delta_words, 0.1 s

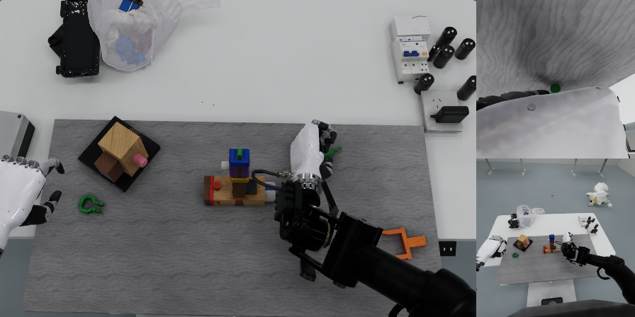R 184 931 370, 43 87 24, -47 -1 88, 19, tips -55 116 184, -63 162 203, -63 120 151, -83 124 141, -103 129 132. L -303 779 257, 50 77 39, 19 -54 82, 30, tips 36 112 188, 39 179 198, 43 127 147, 64 131 139, 85 135 132. Camera 977, 0 93 36, 100 0 0

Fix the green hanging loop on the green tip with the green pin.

R right 1 down 5 tipaway 0 open 4t500500500i500499500m500500500 L right 0 tipaway 0 open 4t500500500i500499500m500500500
